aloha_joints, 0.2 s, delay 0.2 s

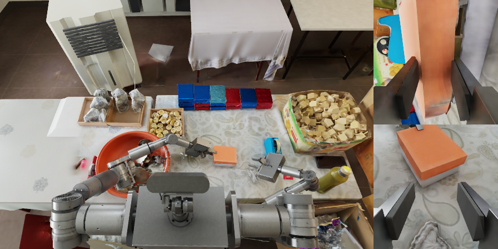R joints 106 -95 -29 -106 44 127 -90, 367 -372 110, 46 69 -56, 84 -55 0, 37. L joints -124 -99 156 -62 -79 41 148, 449 -161 52, -9 -87 -48, -2 48 -88, 24. Camera -130 -37 1306, 53 3 -85, 1 -100 -2
[-2.166, -1.721, 2.723, -1.082, -1.371, 0.718, 2.575, 0.29, 1.858, -1.659, -0.514, -1.855, 0.762, 2.214, -1.576, 0.46]

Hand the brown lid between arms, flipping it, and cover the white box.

[-2.169, -1.690, 2.785, -1.107, -1.391, 0.647, 2.599, 0.00, 1.858, -1.659, -0.514, -1.855, 0.762, 2.214, -1.576, 0.46]
